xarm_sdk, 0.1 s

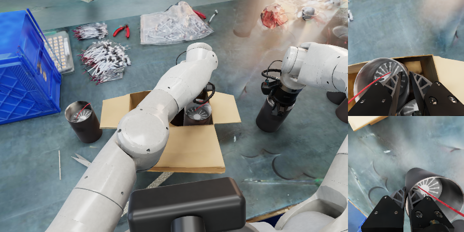R 461 -423 129, 0 0 -100, 89 -47 0, 2. L 582 -124 138, 33 -5 -94, -23 -97 -3, 17. Camera -4 21 849, 57 -8 -82, -14 -99 0
right.set_servo_cartesian([461.2, -422.9, 128.8, 179.7, 0.1, 62.3])
right.set_gripper_position(24)
left.set_servo_cartesian([581.5, -123.7, 138.0, -178.0, -19.6, -13.7])
left.set_gripper_position(179)

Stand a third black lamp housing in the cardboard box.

right.set_gripper_position(0)
left.set_servo_cartesian([578.9, -126.2, 136.7, -178.4, -19.5, -13.8])
left.set_gripper_position(185)
